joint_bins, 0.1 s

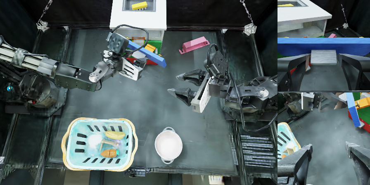R joints 31 -26 35 -64 56 99, -38 -102 292, 37 81 -46, 82 -51 -25, 56. L joints -11 -2 22 -105 -57 70, 90 18 250, 70 -60 -40, -59 -79 17, 50. Camera -244 3 777, 34 2 -94, 3 -100 -1

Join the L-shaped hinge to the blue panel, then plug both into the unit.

125 131 122 139 132 131 222 128 136 117 120 114 131 30
